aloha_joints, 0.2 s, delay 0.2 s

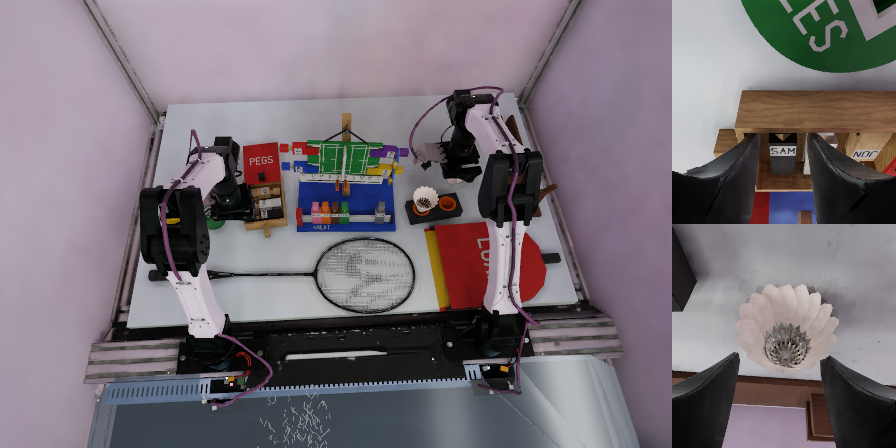R joints 2 138 121 -75 2 -95, 461 -331 43, -2 -2 -100, 99 10 -2, 62. L joints -3 113 78 -56 -3 -100, 358 258 35, 1 4 -100, 99 11 2, 34. Camera -184 38 978, 47 -1 -88, -4 -100 -2
[-0.057, 1.968, 1.368, -0.982, -0.046, -1.753, 0.40, 0.029, 2.402, 2.106, -1.310, 0.032, -1.662, 0.72]

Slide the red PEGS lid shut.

[-0.058, 1.933, 1.481, -1.162, -0.044, -1.755, 0.40, 0.022, 2.408, 2.023, -1.206, 0.035, -1.678, 0.72]
